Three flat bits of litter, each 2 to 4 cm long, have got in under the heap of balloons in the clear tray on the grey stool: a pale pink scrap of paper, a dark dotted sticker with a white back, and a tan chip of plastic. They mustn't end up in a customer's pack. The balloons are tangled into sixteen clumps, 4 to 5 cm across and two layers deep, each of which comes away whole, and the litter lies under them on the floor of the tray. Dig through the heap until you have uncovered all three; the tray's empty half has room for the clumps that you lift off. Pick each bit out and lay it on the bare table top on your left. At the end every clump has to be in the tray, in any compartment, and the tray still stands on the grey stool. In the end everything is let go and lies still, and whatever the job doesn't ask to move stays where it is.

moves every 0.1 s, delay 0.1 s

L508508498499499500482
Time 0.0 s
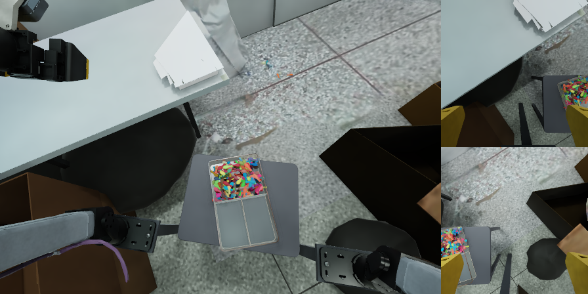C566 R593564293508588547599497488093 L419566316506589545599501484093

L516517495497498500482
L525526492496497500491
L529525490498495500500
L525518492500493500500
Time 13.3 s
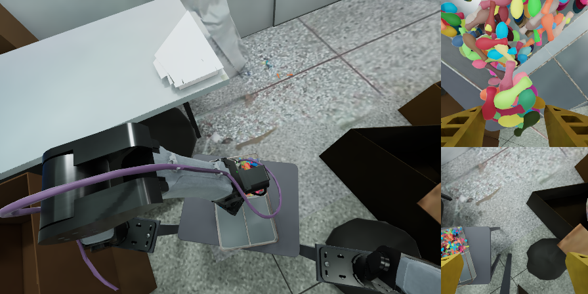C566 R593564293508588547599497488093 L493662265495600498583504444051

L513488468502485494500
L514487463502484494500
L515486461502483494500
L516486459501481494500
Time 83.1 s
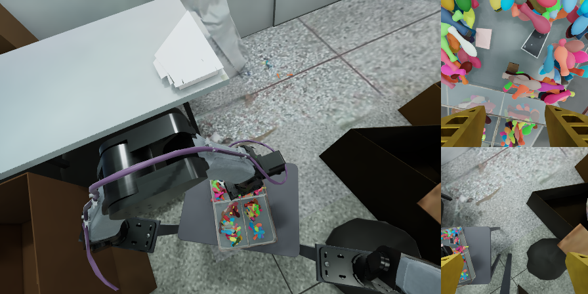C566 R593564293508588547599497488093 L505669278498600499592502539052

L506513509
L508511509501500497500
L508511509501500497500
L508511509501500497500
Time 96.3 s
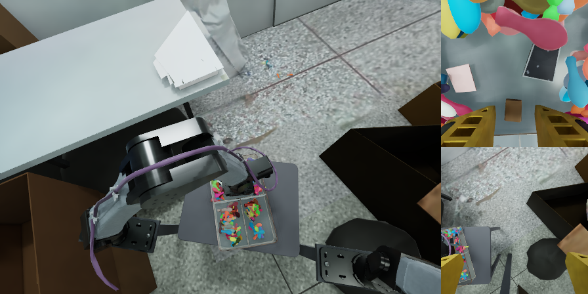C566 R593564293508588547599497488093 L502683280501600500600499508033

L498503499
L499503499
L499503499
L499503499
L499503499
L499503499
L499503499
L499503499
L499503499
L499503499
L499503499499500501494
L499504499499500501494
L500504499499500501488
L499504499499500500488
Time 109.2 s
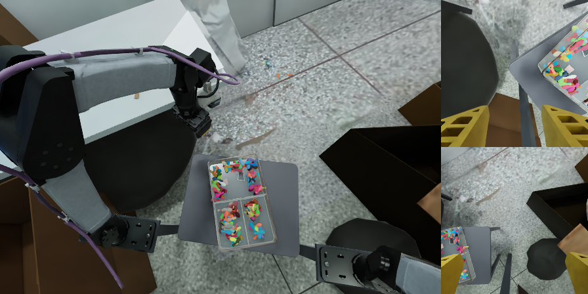C566 R593564293508588547599497488093 L474636318499600499571500430046

L531524484500513500500
L531528483500513501500
L535532479499516501500
L529532481498513502500
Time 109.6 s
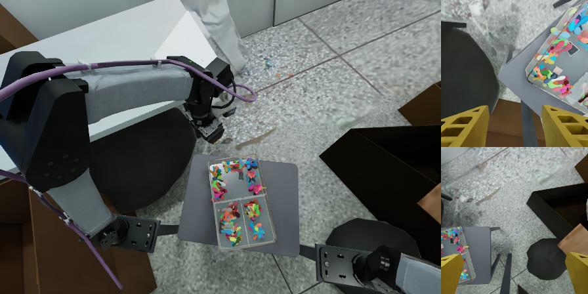C566 R593564293508588547599497488093 L484638313501600501561500420046

L528533481498513502500
L530532482498513502500
L536533479499516502500
L532529483499513501500
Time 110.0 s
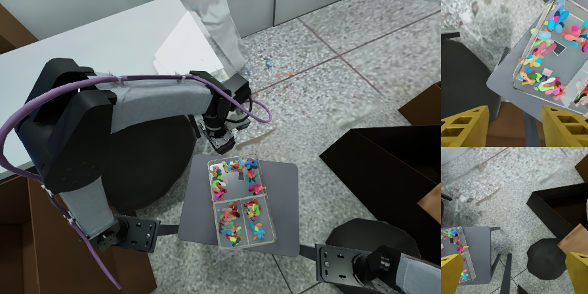C566 R593564293508588547599497488093 L491643306499600499549500413046

L535526485500513500500
L537525487501514499500
L543528484501516499500
L535527484500513500500
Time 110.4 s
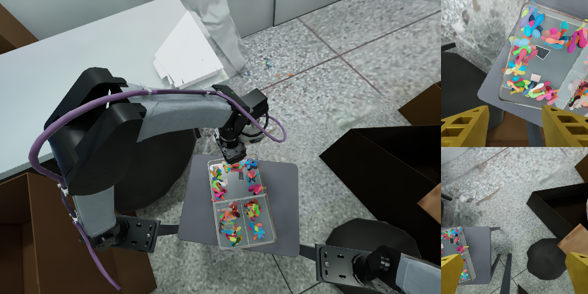C566 R593564293508588547599497488093 L501647300500600500537500407046

L534529482500514501500
L534530483500514501500
L539533481500516501500
L529530484500513501500
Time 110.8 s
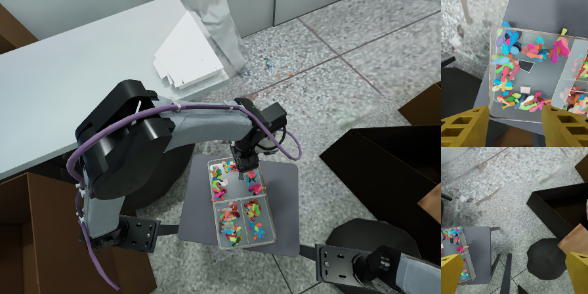C566 R593564293508588547599497488093 L510651295500600500524500403046

L521538487500509501500
L513543493500506501500
L513548496500504501500
L512546497500504501500
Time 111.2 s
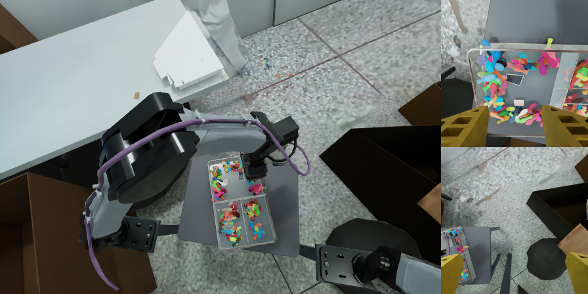C566 R593564293508588547599497488093 L514658291499600499517499401046

L512534497500503500500
L512529498501503499500
L511528498
L509531498
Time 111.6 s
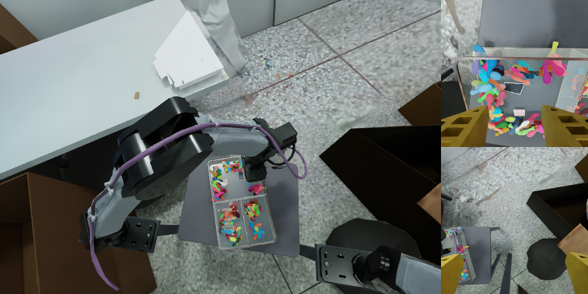C566 R593564293508588547599497488093 L515663291499600500516500401046

L506533496
L506531496
L506530496
L505530496
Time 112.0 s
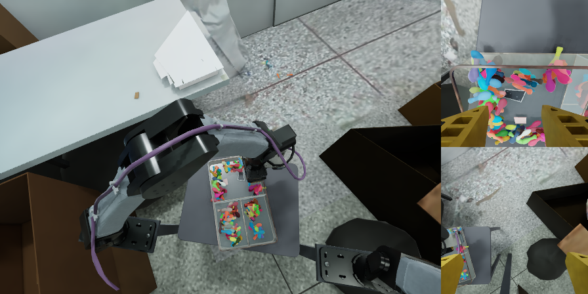C566 R593564293508588547599497488093 L516667291500600500516500401046

L505530496
L505526496
L504523495
L504521495
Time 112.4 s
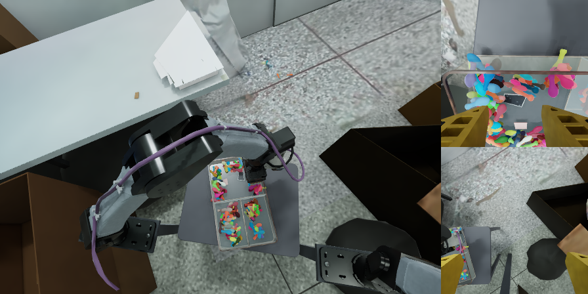C566 R593564293508588547599497488093 L516669292500600500515500401046

L504521495
L504521495
L503521495
L502518495
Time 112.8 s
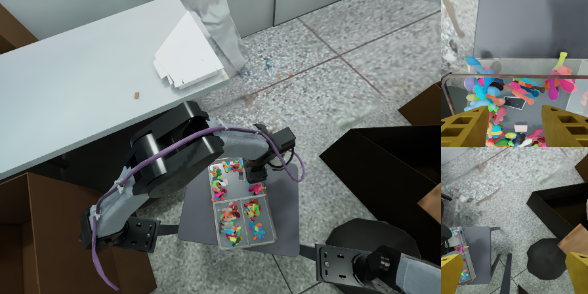C566 R593564293508588547599497488093 L517671291500600500515500401046

L500512497
L501504501
L502500503
L502499502
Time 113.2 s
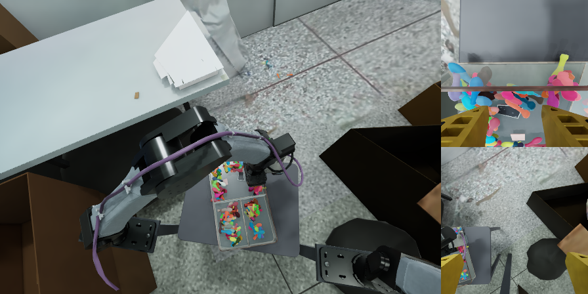C566 R593564293508588547599497488093 L517674290499600499513500401046

hold
L498501500
L497501500
L498501500
L498501500
L498501500
L498500500
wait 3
L498502499
L499505498
L499507498
L498509499
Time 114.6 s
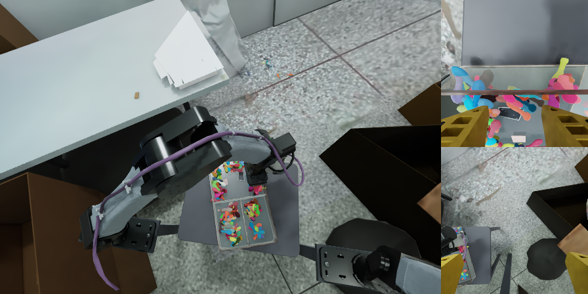C566 R593564293508588547599497488093 L517675290499600499513499401046

L499509500
L501509500
L501509500
L501509500
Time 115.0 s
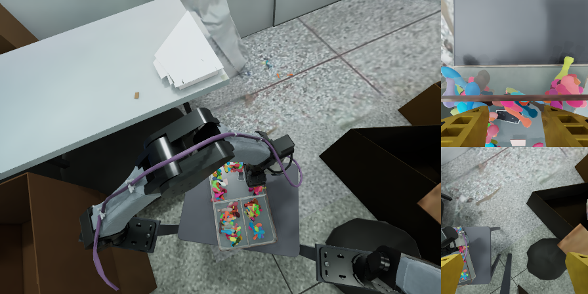C566 R593564293508588547599497488093 L516677290498600499513499401046

L500507500
L500505500
L500504500500500499494
L499504500500500499494
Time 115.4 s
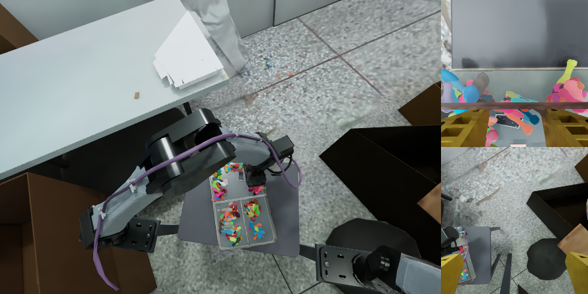C566 R593564293508588547599497488093 L517678290499600499513499401043

L499504500500500499488
L499504499500500500488
L498504498500500500488
L497504498500500500488
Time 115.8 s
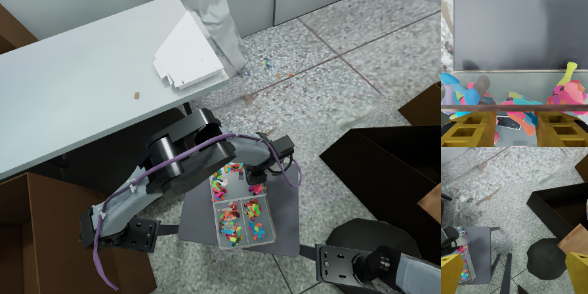C566 R593564293508588547599497488093 L517678290499600499513499401029

L497504499500500500488
L496504499500499501488
L495504498500499501488
L495504499499499501488
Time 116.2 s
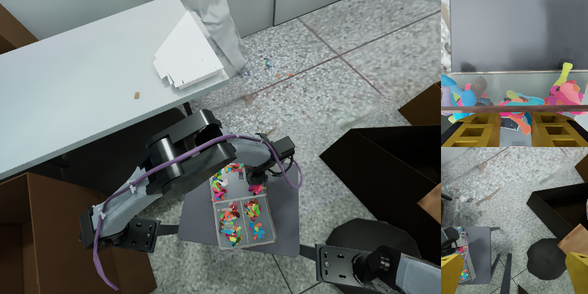C566 R593564293508588547599497488093 L518678289500600499512499401021

L494505499499499501489
L494505499499499501489
L494505499500498501494
L493506499500498502490
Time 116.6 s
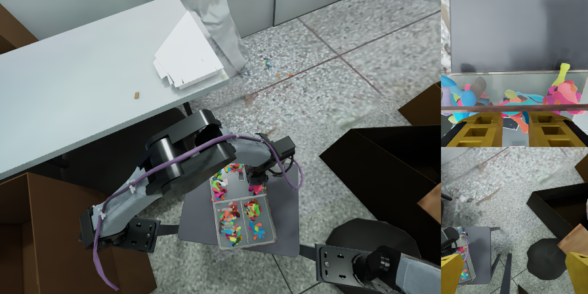C566 R593564293508588547599497488093 L518678289500600499512499401017

L493506499500498502494
L493506499499498502494
L492491499499498502494
L491476498499498502504
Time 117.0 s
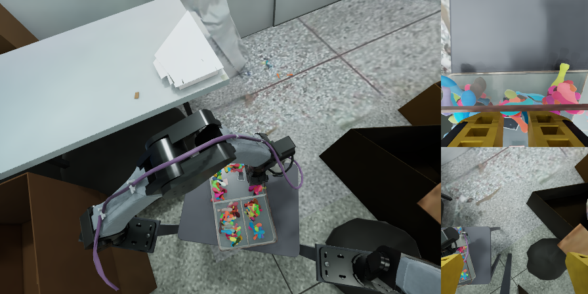C566 R593564293508588547599497488093 L518678289500600499512499401017

L492457496
L493439494500498501504
L499430481500498501504
L507426468501498499504
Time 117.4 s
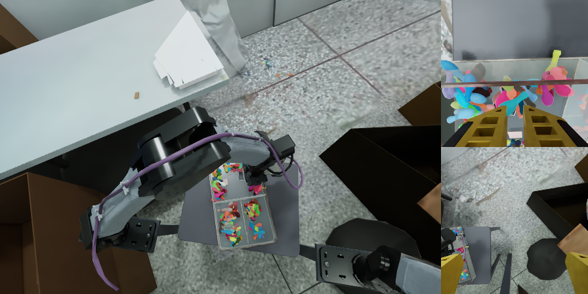C566 R593564293508588547599497488093 L516669288499600498512499401008

L508448457500497499504
L505472449500496501504
L500491451499493503504
L498494465499492502504
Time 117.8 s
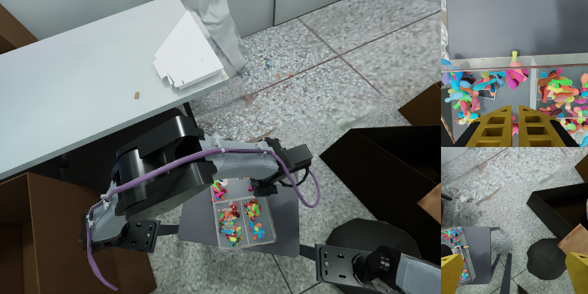C566 R593564293508588547599497488093 L520661273499600499510499400000

L501491467500491500500
L503490465500490499504
L505488471501491498500
L510486466501492497500
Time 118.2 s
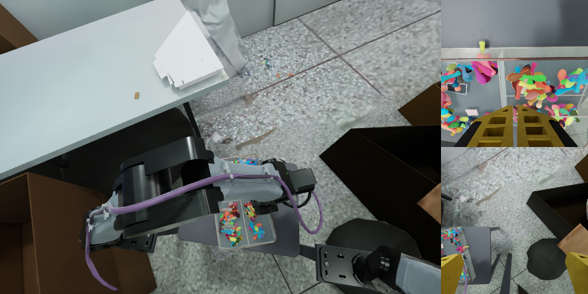C566 R593564293508588547599497488093 L519663263496600498514499401000

L512485465501491496500
L510485474501492496500
L509495478501493497500
L507502485501493497500
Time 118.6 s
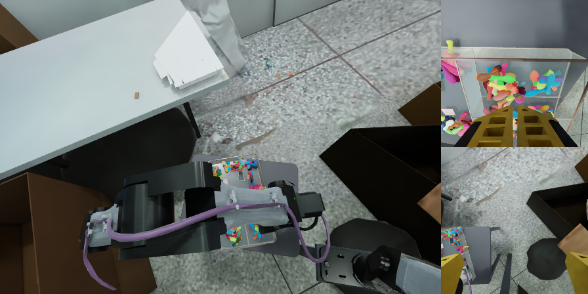C566 R593564293508588547599497488093 L521663253497600499516499401000

L506508488501494497500
L504513489500494498500
L500512491500496500500
L500511494500496500500
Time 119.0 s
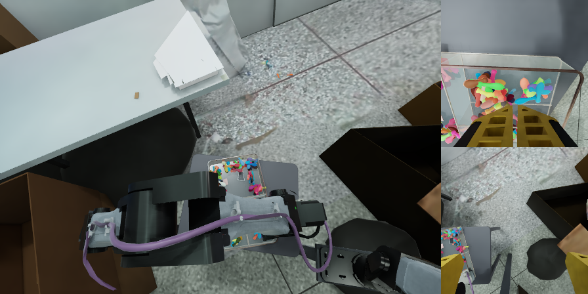C566 R593564293508588547599497488093 L523667250499600499519499402000

L501508497500496500500
L501507497500497500500
L500508497
L501507497
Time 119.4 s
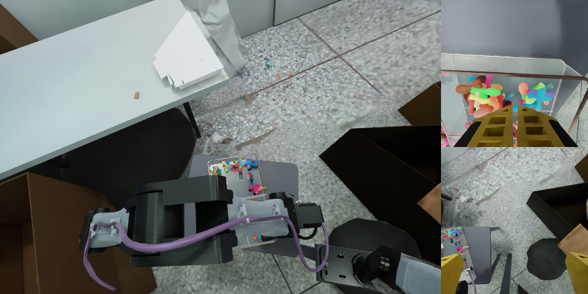C566 R593564293508588547599497488093 L523670250499600499520499402000

L501506498
L502505498
L502503497
L501501497
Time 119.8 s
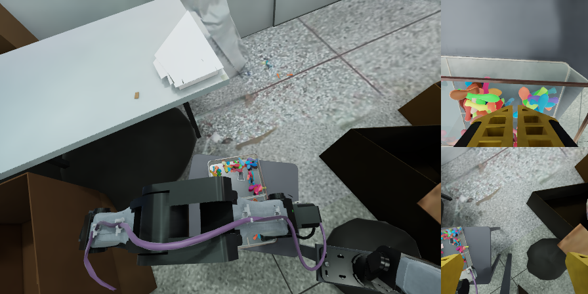C566 R593564293508588547599497488093 L523673250499600499520499402000

L501498497
L501497498
L501497497
L501497497
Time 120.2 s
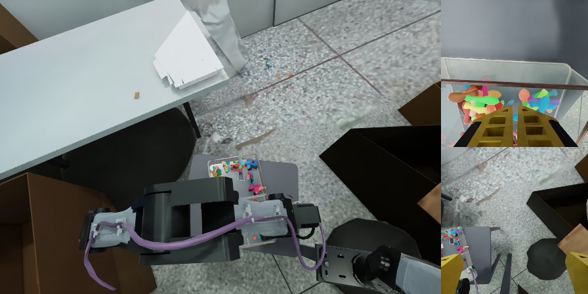C566 R593564293508588547599497488093 L523673250499600499520499402000

L500497498
L500497498
L500497499
L500497500
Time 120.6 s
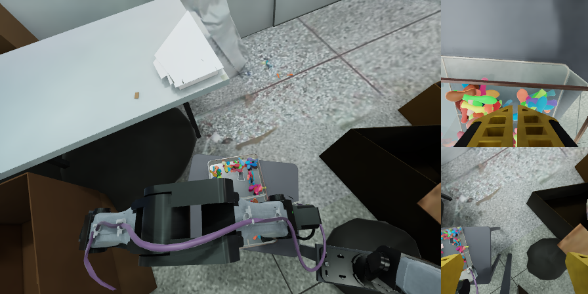C566 R593564293508588547599497488093 L523673250499600499522499402000

L500497500
L500497500
L500498500
L500498500
L500498500
L500498500
L500498500
L500498500
L500488501
L500478502
L498476516
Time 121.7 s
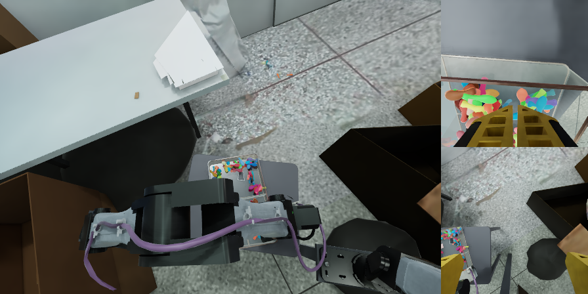C566 R593564293508588547599497488093 L522673250497600499522500402000

L498474531500502498500
L499480530500502498500
L494487539500503499500
L492492541500505500500
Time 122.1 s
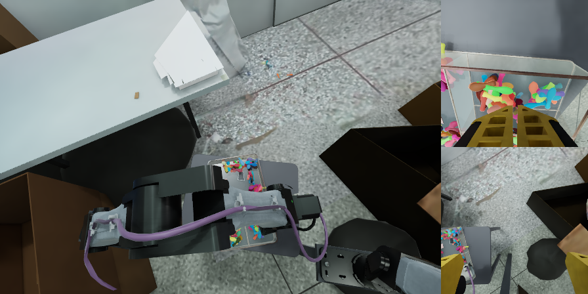C566 R593564293508588547599497488093 L522668257499600499523499403000

L491493540500506500500
L492493544500506499540
L492493546500507499540
L493493543500507499531
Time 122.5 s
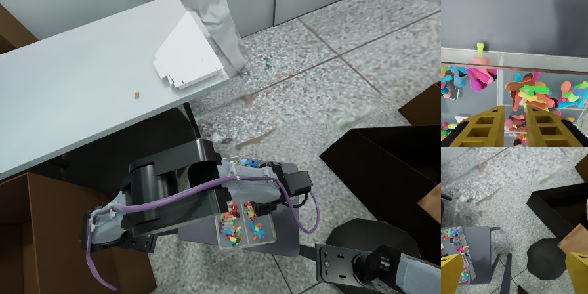C566 R593564293508588547599497488093 L519668269498600499521499402039

L495493540501507499509
L498493534501507498505
L502493530501506498500
L503494527501506498500
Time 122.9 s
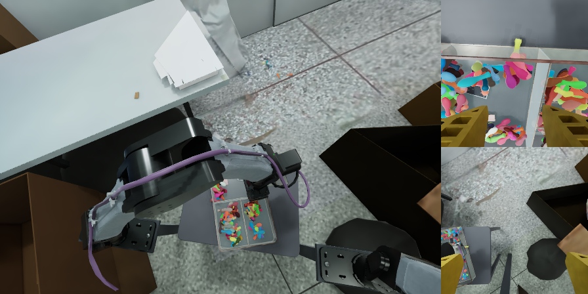C566 R593564293508588547599497488093 L515668279498600498518499402047

L503495523501505498500
L501499519501504499500
L500502516500504500500
L501504516500503500500
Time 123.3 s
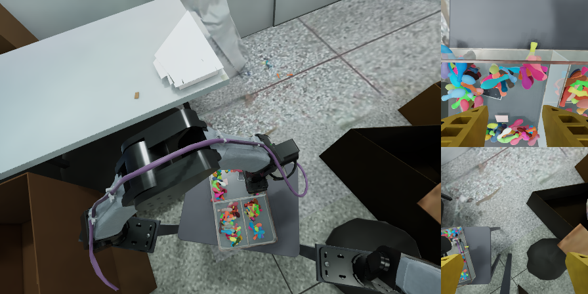C566 R593564293508588547599497488093 L516667283499600499516499401047

L501505516
L499509516
L496512514
L497512511
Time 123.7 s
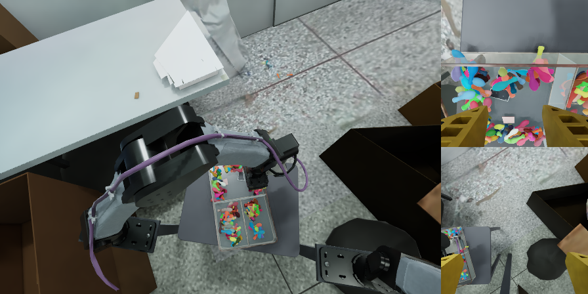C566 R593564293508588547599497488093 L516666286500600499515499401047

L497510509
L499509507
L500508507
L499508507
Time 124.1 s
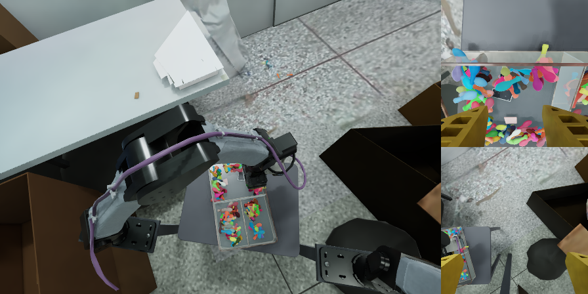C566 R593564293508588547599497488093 L516667287500600499515499401047

L500508507
L498507506
L499504504
L500501502
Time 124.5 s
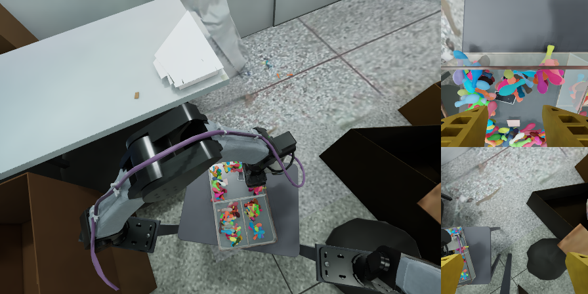C566 R593564293508588547599497488093 L515669288499600499514499401047

hold
hold
hold
hold
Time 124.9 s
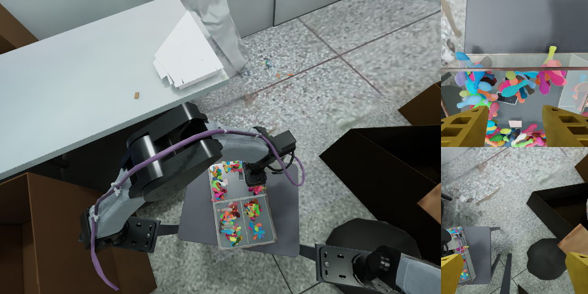C566 R593564293508588547599497488093 L516668289499600499514499401047

L500507500500500500494
L500514501500500500494
L500519501
L502520502
L506513504502500497500
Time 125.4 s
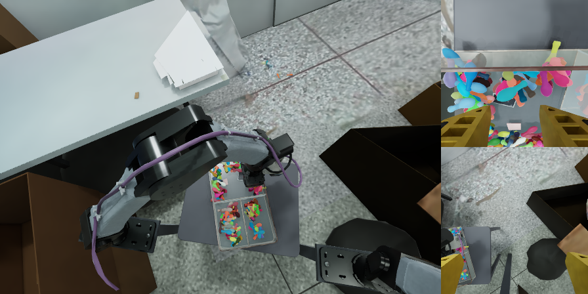C566 R593564293508588547599497488093 L514674288496600497514498401042

L508510505502500496500
L508509505502500496500
L507510505502500496500
L506509505502500497500
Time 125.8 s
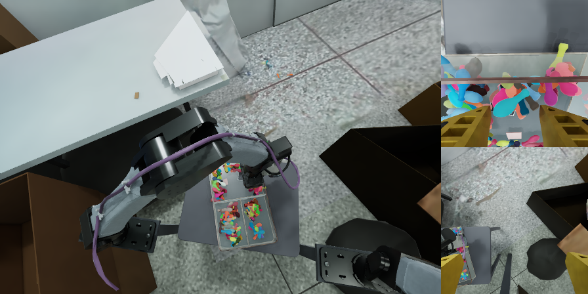C566 R593564293508588547599497488093 L514677288496600497513498401042

L506509505502500497500
L505509505502500497500
L505508505502500497500
L505506504502500497500
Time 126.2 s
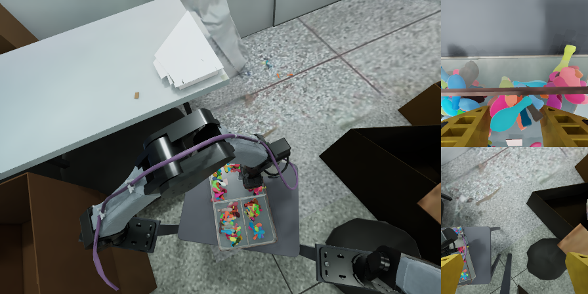C566 R593564293508588547599497488093 L514679288496600497513498401042

L505505503502500497500
L505504503501500497500
L505504502501500497500
L505504502501500497500
L505504502502500497500
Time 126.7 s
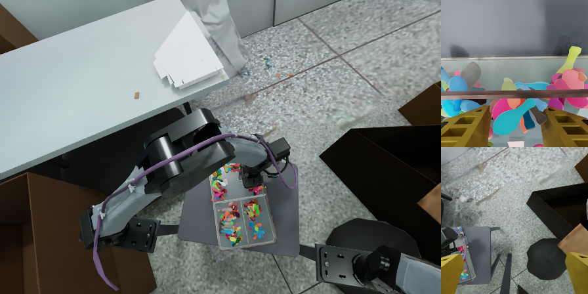C566 R593564293508588547599497488093 L514679288497600498513498401042

L504504502501500497500
L502503501
L501503500
L499503499
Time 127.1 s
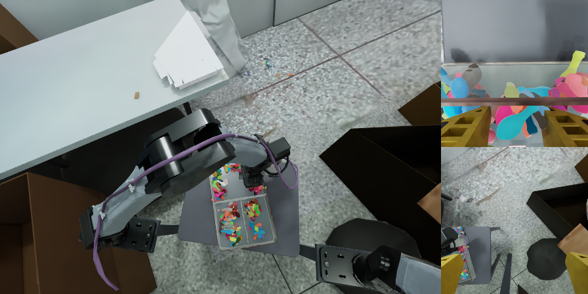C566 R593564293508588547599497488093 L515680289499600499513499401042

L497502499
L497502498
L497501498
L497501498
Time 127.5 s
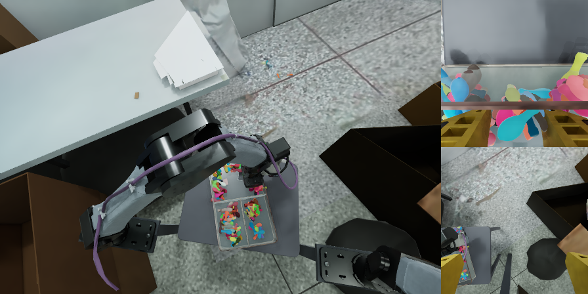C566 R593564293508588547599497488093 L515680289499600500513500401041

L497501498
L497501498
L497500498
L498500498
L498500498500500501494
L498500498500500501494
L498500499500500501488
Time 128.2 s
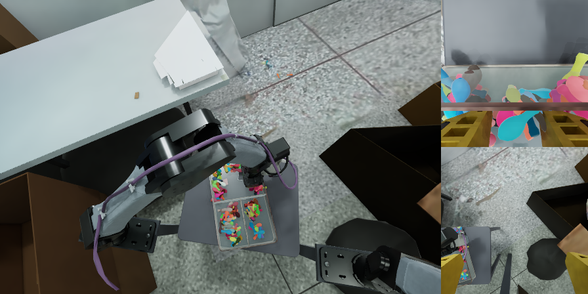C566 R593564293508588547599497488093 L515680289500600500513500401037

L499500499500500501488
L499500499500500501488
L499500499500500501494
L499500499500500501494
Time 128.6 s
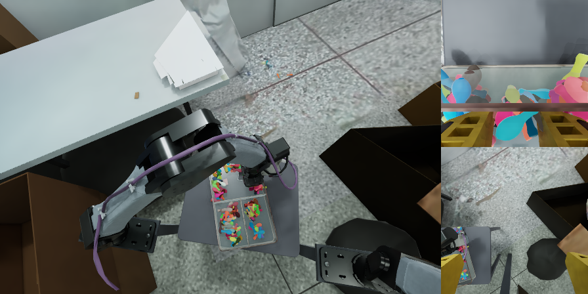C566 R593564293508588547599497488093 L515680289500600500513500401035

L499499499500500501494
L499500499500500501504
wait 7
L497484499
L496468498
L496448496
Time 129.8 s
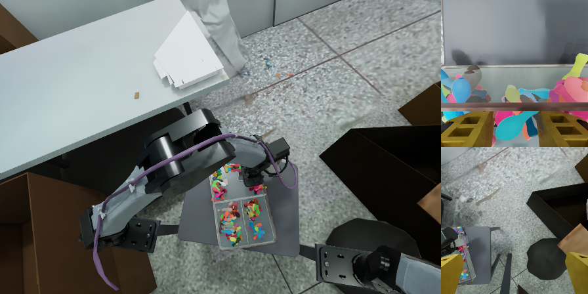C566 R593564293508588547599497488093 L515680289500600500513500401032

L498430494500500501504
L506422481500500500504
L512420468501499499504
L513445456501498499504
